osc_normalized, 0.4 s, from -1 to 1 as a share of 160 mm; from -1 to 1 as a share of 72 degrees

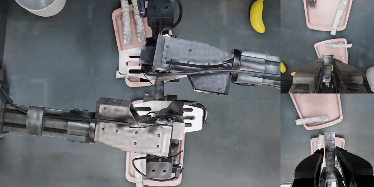R 69 -28 177, 1 -1 -100, -1 -100 1, 19. L 10 -28 175, 27 1 -96, -1 100 1, 17. Camera -8 -11 854, 5 3 -100, 2 -100 -3

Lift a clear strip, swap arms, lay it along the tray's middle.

[-0.007, 0.003, 0.000, 0.000, 0.003, 0.000, -0.34, -0.006, -0.005, 0.000, -0.005, 0.000, 0.001, 0.65]
